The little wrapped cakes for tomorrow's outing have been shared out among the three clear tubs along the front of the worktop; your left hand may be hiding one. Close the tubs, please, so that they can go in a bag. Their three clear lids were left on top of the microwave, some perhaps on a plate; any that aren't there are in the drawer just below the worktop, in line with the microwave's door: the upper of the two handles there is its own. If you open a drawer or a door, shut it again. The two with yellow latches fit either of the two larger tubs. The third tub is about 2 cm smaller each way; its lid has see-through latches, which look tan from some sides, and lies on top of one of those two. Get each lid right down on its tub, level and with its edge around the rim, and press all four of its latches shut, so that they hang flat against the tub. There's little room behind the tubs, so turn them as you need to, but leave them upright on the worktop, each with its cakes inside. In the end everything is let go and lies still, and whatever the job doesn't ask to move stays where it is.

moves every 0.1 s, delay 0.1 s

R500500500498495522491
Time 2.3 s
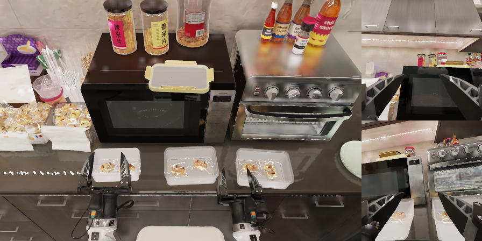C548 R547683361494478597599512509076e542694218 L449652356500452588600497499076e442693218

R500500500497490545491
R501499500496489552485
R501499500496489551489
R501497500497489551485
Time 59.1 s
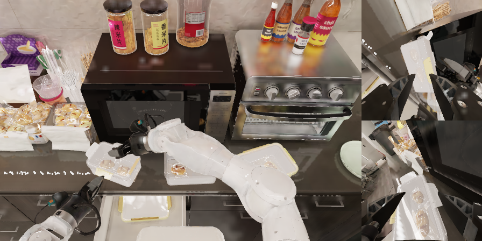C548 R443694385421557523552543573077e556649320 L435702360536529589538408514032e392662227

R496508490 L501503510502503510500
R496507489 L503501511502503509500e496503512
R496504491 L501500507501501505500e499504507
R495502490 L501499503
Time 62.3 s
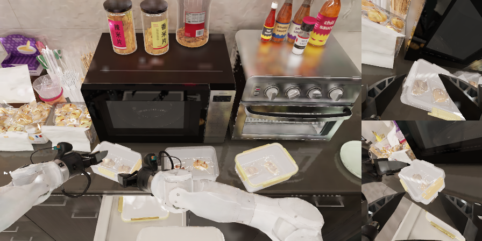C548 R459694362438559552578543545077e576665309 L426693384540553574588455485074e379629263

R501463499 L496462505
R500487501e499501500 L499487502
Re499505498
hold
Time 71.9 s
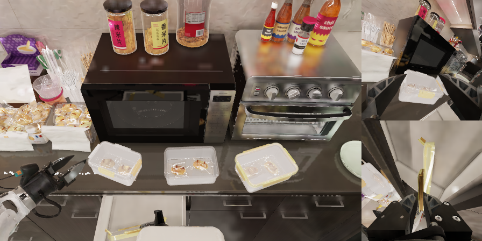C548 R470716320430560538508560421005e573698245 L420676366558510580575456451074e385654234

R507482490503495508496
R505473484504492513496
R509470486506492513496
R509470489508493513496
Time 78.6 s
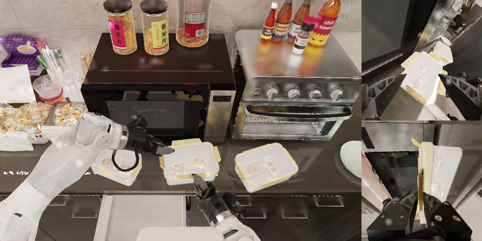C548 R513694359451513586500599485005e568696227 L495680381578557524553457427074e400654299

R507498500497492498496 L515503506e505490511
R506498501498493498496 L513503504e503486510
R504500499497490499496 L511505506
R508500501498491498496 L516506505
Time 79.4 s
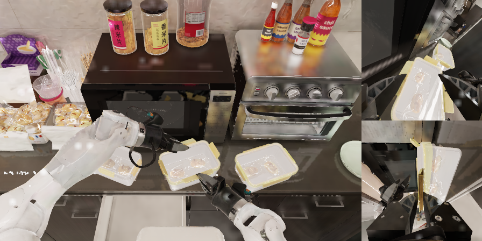C548 R516693359436519574506598481005e578695235 L505681385579557524553457427074e406651306

R500502499 L507505502
R500502499 L508501502
R500503499 L508501503e504490506
R500503499 L507501503e502488506
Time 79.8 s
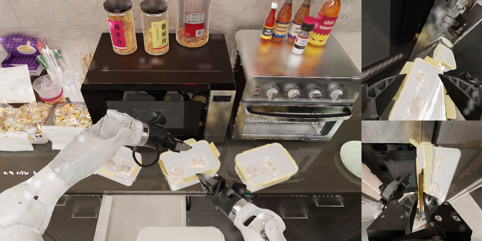C548 R516693359436518574506598481005e578695235 L508682386579557524553456427074e407649308

R500503499 L503502501
R500502499 L501503499
R500502499
hold
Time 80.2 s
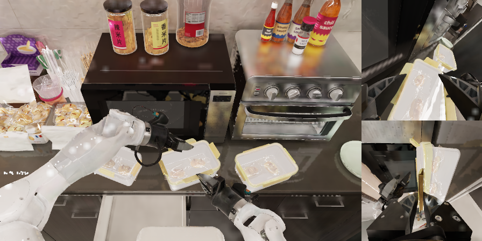C548 R516694359436519574506598481005e578695234 L508683386579557524553457427074e407647308

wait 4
R502503497501507495514 L500505501
R504504494502514491509 L500510501
R501504490502515491519 L500514500
R500503490502514491513 L500514500
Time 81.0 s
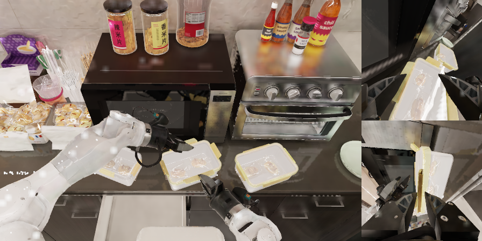C548 R518696358454524586515597481022e574694228 L508686386579557524553457427074e407647309

R500506491502510490513 L500513502e502495503
R501508491503505489507 L499514503e502494503
R502511494502500488500 L498513502
R501513497502497487500 L499513500
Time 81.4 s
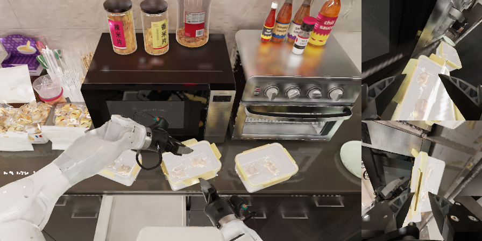C548 R519699355463527589528594483032e573693224 L508691387579557524553457427074e408647309

R500509503502497487500 L501512496
R498507507502497489500 L503511493
R497502510503497491500 L504508491
R497501511503497491500 L504506490
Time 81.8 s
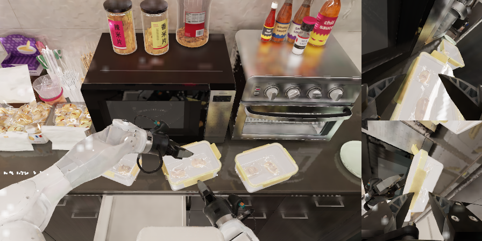C548 R519702357464531588546588488032e576693228 L509694386578557525554458427074e407648308

R497499507501498495500 L502504493
R499499504 L505503491
R504497495502499497500 L503501497498503500500
R508495488504498494500 L499498504498503500500
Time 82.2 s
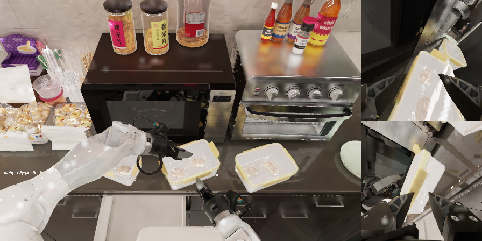C548 R519703358464532588550586490032e579693230 L508695386578557525554458427075e406648307

R517481495504496489511 L489489501499496500500
R524469506504495485511 L479478497500489500500
R528459516506494484517 L478475486500488500500
R526460518506494484512 L480476482500488500500
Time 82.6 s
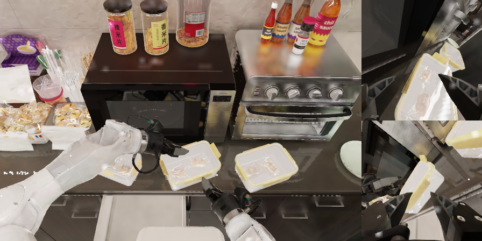C548 R527694358463535586566575498047e586690235 L502688385575558533562457435074e401646303

R514468526504493485516e513500541 L485483475500489500500
R501477531502491485510e506503553 L491488470500489500500
R493486535500491487513 L497496466500491500500
R488491535498492488508 L499498466500492500500
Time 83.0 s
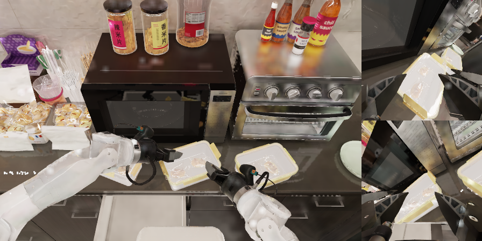C548 R529685369461542582580559508065e591689251 L497683375568558545572457446074e392645293

R489494526498494491505 L500501475500494500500
R489495526499494492507 L500502476500495500500
R487499529498492490507 L499504472500493500500
R494506522499495494500 L498511478500496500500
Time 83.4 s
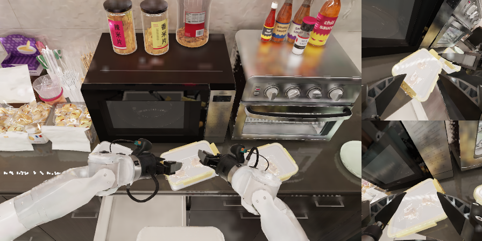C548 R524685381459551576587546516075e591687268 L496684363563557553578457454074e388644286

R501513511e510491506 L497518488
R507518504e514491497 L492518496
R509517503 L491517495
R508514503 L492513497
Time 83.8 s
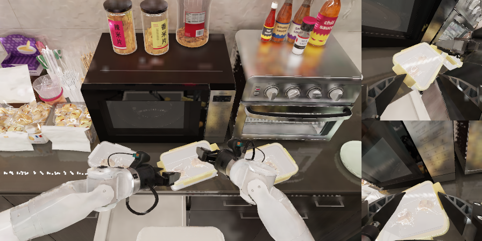C548 R527690384459551576587546516076e593684271 L493690361563557553578457454074e386645282

R506514502 L494513498
R500512500 L500512500
R495510498 L504511502
R490507496 L508507503
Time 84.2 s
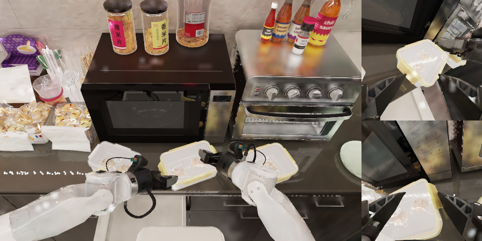C548 R527694384460551576588546516076e594684270 L493694361563558553578457454074e386645282

R488504495e499501501 L509504504
R492501496e500499502 L506502503
R492500496 L504500500
R500499499 L496499495
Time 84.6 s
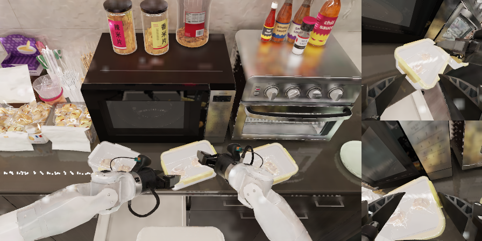C548 R527695384462551577588545514077e594684270 L495695362562558553579458455074e387646283

R507498502 L488498491
R510476505 L488476492
R509455505 L491456496
R503461504 L497464501
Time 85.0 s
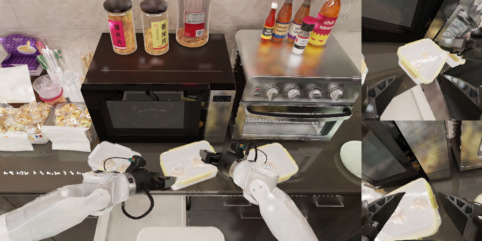C548 R530686384459552575587546515077e595683272 L491685360563558552578457455074e385643279

R500484502 L499489501e500502498
Le501505499
hold
hold
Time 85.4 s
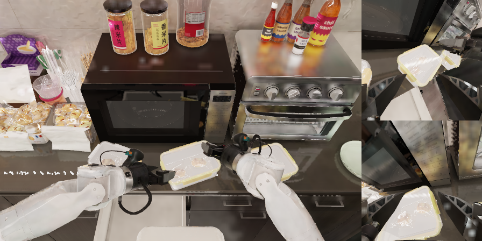C548 R530684385459551576587546516077e596682274 L490683360563558553578457455074e384642278

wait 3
R501491495 L505494492498499496500
R503482491 L509487483496499492500
R509478489503500499500 L514494479495500487495
R514481488505500499500e522485486 L517503480493500484495
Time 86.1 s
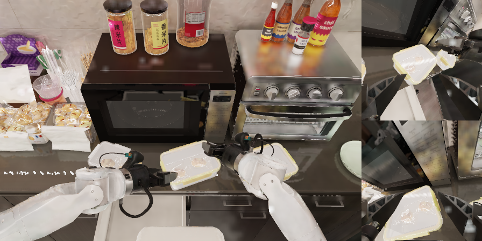C548 R531678382459551576588545516077e598680272 L494680355568552551573446457072e383642277

R517485486505500500500e525483480 L518511479491500483492
R518486486504500500500 L519509481492499483495
R518486486504500500500 L518511480492499483492
R518485486505501500500 L519510479492500483495
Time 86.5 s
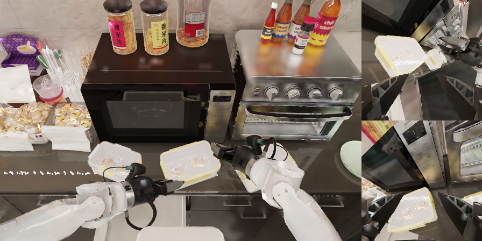C548 R538671376459545579587544520077e605675264 L502684347580540546557426465063e383645274

R518486486505501500500 L519510480492500483492
R518486486504500500500 L519510481492499483495
R512492492 L516511480492499484492
R504498497 L513512479492498484495
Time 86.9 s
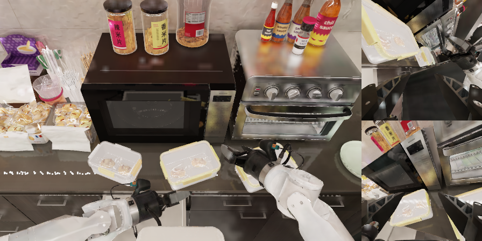C548 R544666371460541582588543521077e609671257 L509687338587524543537411475054e384649273

L508513478491496485493
L506515476491496486495
L499516474491494488494
L494518472490493490500
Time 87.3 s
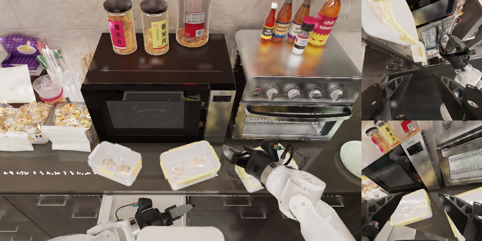C548 R544666371460541582587543521077e610671256 L511693329588512547519403488046e385654270

L487518471491492492495e497502479
L482518474491491495500e495498478
L481515478492491497500
L481513478493491496500
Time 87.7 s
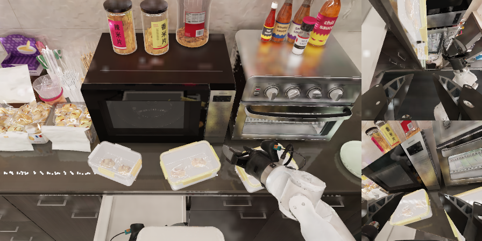C548 R544666371460541582587543522077e610671256 L504700317581511557510401504041e383654262

L480516475492491496500
L480518475492491497500
L480517476492491497495
L479518475492491497495
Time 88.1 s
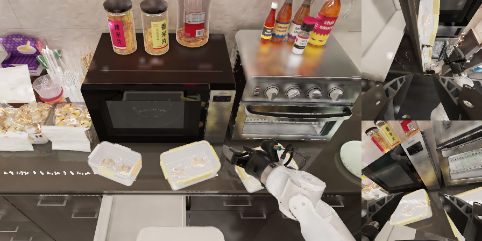C548 R544666371460541582587543522077e610671256 L497706308575513565504401514039e382653258

L479518476492491497500
L479519476492491497500
L478519476492491497500
L479519476492491498500
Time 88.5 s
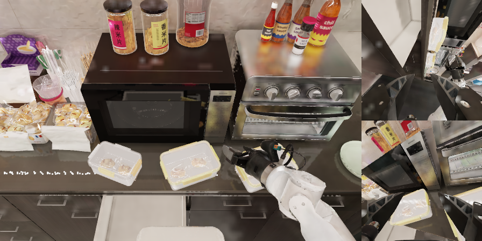C548 R544666371460541582587543522077e610671256 L488713299567517573497403526036e382653255

L479521480494492499495
L478523482496494499495
L479523485497495500500
L480525489499497502500
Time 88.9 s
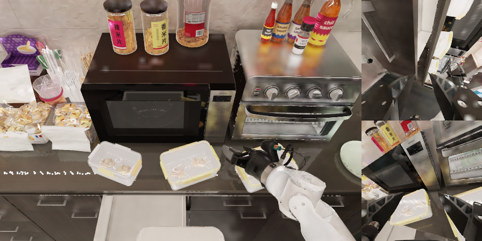C548 R544666371460541582587543522077e610671256 L478723291559521578493405532032e383655252

L479527494501498503500
L479528496502499504500
L487517498502499503500
L490514499501499502494
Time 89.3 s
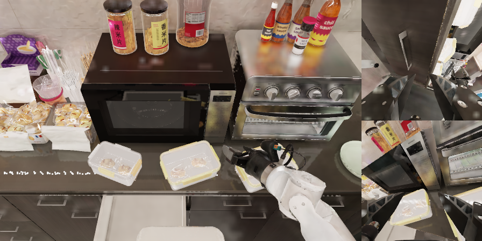C548 R544666371460541582587543522077e610671256 L472732290557522579496405530031e384658251

L489514499502500502494
L489514499
L491511500501500502500e502504494
L493509500e502503494
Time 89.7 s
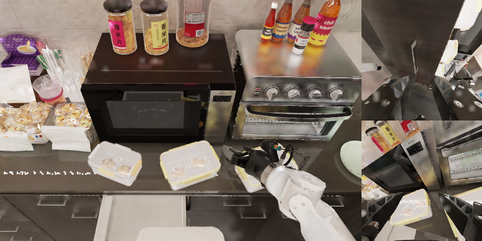C548 R544666371460541582587543522077e610671256 L468737289557522579498404528026e385659250

L494508500501499501500
L495506501502500501500
L495506500
L495506500
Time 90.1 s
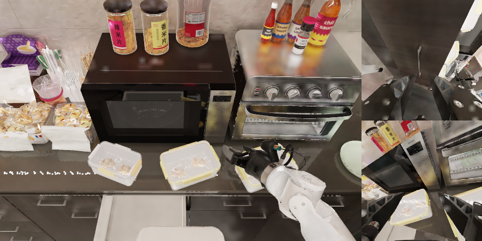C548 R544666371460541582587543522077e610671256 L467739289556522580499404527026e385660249

L496505501501499501500
L497503501
hold
hold
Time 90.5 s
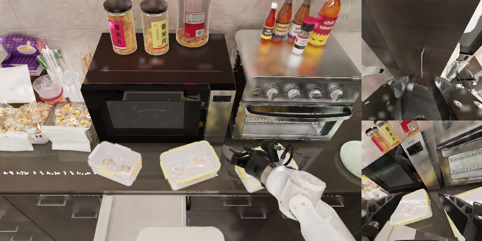C548 R544666371460541582587543522077e610671256 L466740289556522580500403526026e386662249

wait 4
L503502507
L507504514
L510504518
L510504517
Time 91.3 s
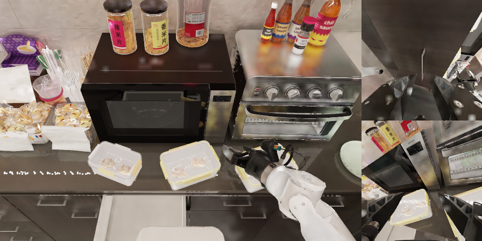C548 R544666371460541582587543522077e610671256 L468742293556522580500403526026e386663249

L506503511500500500474
L502501505501500500474
L500500501500500500487
hold
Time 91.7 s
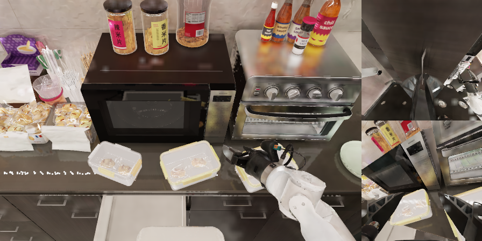C548 R544666371460541582587543522077e610671256 L469743296555521580500403526003e387664250

hold
hold
L500500516
L500500531
L499500535
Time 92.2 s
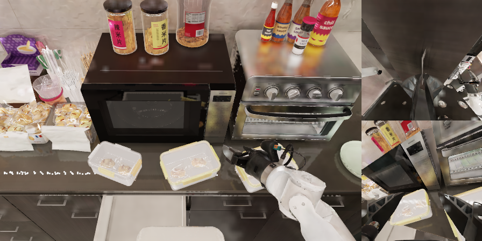C548 R544666371460541582587543522077e610671256 L469743301556522580500404526003e387664251

L499500534
L500500532
L500500531
L500500533
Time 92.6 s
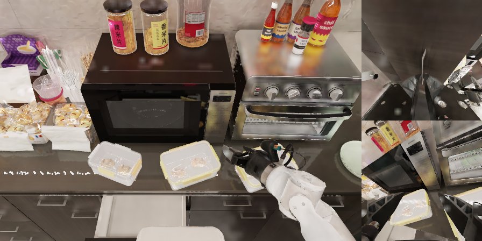C548 R544666371460541582587543522077e610671256 L469743314555522580500403526003e387664255

L500500533
L500500532e502504502
L500500532e503505501
L499500533
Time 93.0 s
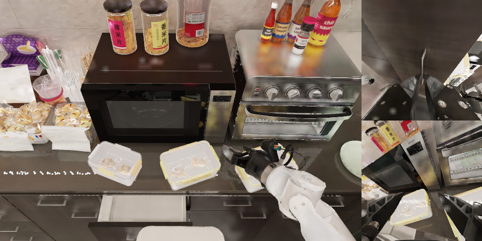C548 R544666371460541582587543522077e610671256 L469742326556522580500403526003e387665257

L500500531
L500500532
L500500533
L500500532
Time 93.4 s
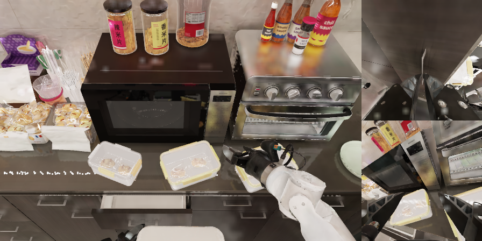C548 R544666371460541582587543522077e610671256 L469742339556522580500403526003e389667260

L500500527
L500500522
L500500520
L500500517
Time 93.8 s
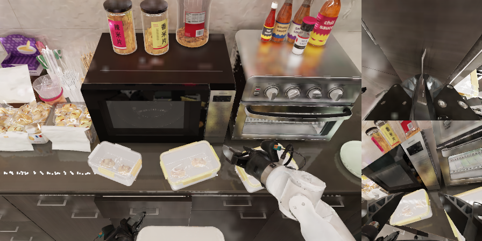C548 R544666371460541582587543522077e610671256 L469742349555522580500403526003e390669263

L500500513
L500500510
L500500508
L500500508e503505498
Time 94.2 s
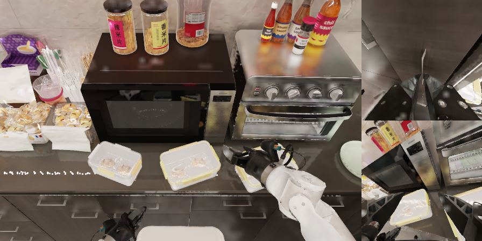C548 R544666371460541582587543522077e610671256 L469742353556522580500403526003e391670264

L500500507e503504498
L500500507
L500500507
L500500507
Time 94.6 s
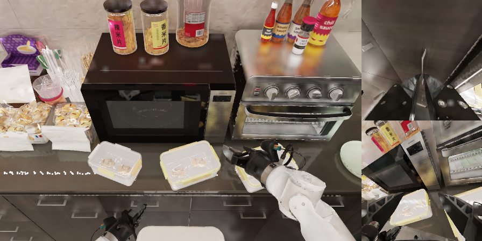C548 R544666371460541582587543522077e610671256 L469742355556522580500403526003e392671264

L500500504
L500500504
L500500504
L500500504
L500500504
L500500504
L500500504
L500500504
L500500504
L500500504
L500500504
L500500504
L500500504
L500500502500500500524
L499499501500500500524
